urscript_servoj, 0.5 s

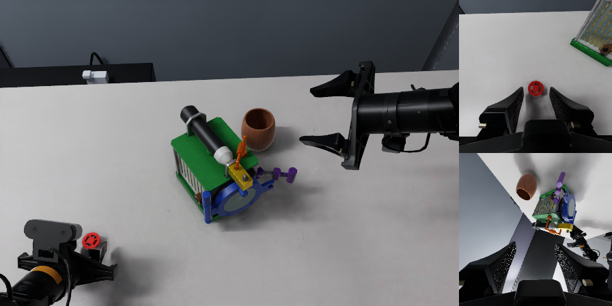R joints 3 96 -68 69 58 56, 396 -146 246, 44 75 -49, -89 30 -35, 76. L joints -10 94 -13 13 -34 -5, 296 256 30, 74 -15 -66, -20 -98 1, 50. Camera -8 16 719, 59 -4 -81, -6 -100 0
servoj([0.0482, 1.6749, -1.1828, 1.2064, 1.0083, 0.9853]) # right
rq_move(61) # right
servoj([-0.1826, 1.6370, -0.2224, 0.2340, -0.5979, -0.0866]) # left
rq_move(127) # left

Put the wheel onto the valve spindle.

servoj([-0.1982, 1.7412, -0.2452, 0.1701, -0.6978, -0.0314]) # left
rq_move(126) # left
